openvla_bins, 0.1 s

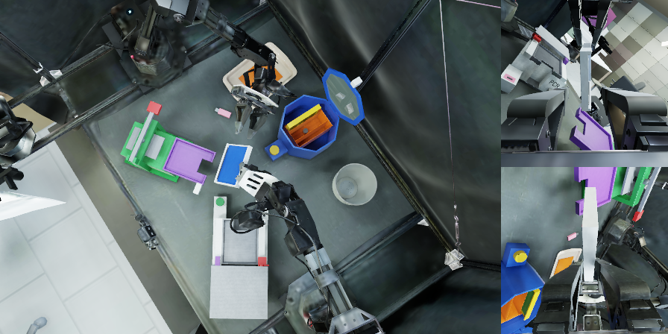R -14 1 1065, -50 -39 77, -70 -34 -63, 15. L -17 -94 1115, -26 95 -14, -68 -29 -68, 36. Camera 1283, 1 -16 -99

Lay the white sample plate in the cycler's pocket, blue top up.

128 128 128 128 128 128 0 128 128 128 128 128 128 142
